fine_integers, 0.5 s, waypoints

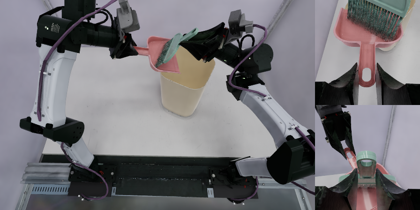R 325 -64 463, 27 88 39, 94 -33 9, 24. L 327 97 422, 33 -82 -46, -93 -22 -28, 26. Camera -122 13 835, 50 2 -87, 2 -100 -1
32482,-6432,46263,-10570,-8625,-17046,2359,32678,9748,42195,17234,-16219,13101,2640

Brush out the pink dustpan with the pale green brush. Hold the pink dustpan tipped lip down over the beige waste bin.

32793,-9896,44488,-11228,-7612,-17264,0,32675,9749,42191,17236,-16218,13098,0
